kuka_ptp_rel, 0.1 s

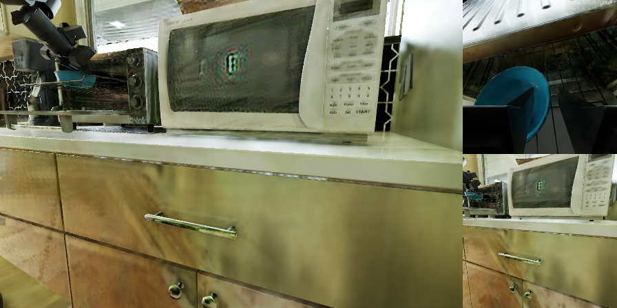R joints 31 91 67 -15 15 27, 412 198 193, 78 17 -60, 5 -97 -22, 30. Camera -45 -595 57, 86 49 -16, 49 -87 0

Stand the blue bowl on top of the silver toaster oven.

PTP_REL {A1 0.03, A2 0.37, A3 0.11, A4 0.27, A5 0.02, A6 0.01}
